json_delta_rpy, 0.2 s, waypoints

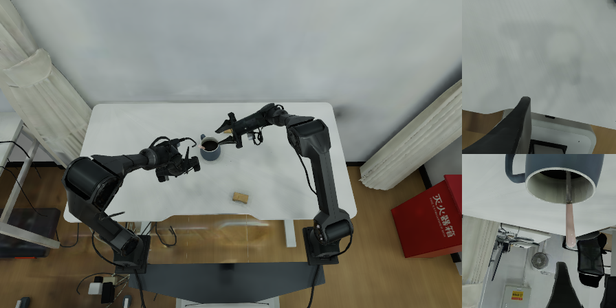R 403 15 179, -7 84 -54, -97 -19 -17, 45. L 251 159 191, 19 -4 -98, 25 -96 8, 99. Camera -169 1 1101, 47 -3 -88, -4 -100 1

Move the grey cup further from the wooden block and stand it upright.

{"right": {"position": {"x": -0.3, "y": -1.7, "z": 5.4}, "rotation": {"roll": 0.1, "pitch": 0.2, "yaw": 0.1}}, "left": {"position": {"x": -0.1, "y": 0.0, "z": -0.1}}}
